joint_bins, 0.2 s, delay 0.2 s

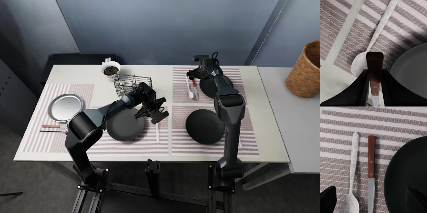R joints 16 127 -105 2 48 1, 538 -230 120, 43 4 -90, 8 -100 -1, 80. L joints -37 102 -81 0 64 102, 270 28 150, 14 -9 -99, -53 83 -14, 15. Camera -194 -10 958, 53 0 -85, 1 -100 0

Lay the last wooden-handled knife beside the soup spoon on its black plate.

128 127 129 128 127 128 205 127 135 135 126 118 133 0
